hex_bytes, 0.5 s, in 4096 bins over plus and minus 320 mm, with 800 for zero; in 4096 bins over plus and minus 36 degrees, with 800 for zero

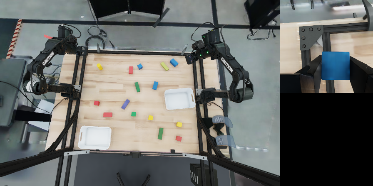R 363 831 480, -19 91 36, -90 -2 -44, 15. L -438 839 526, 4 91 41, 99 1 -12, 30. Camera 965, -1 97 26, 100 1 0

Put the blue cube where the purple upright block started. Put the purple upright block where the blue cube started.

90069A78B9967F2B7FFFF822476819A387F230DFFF
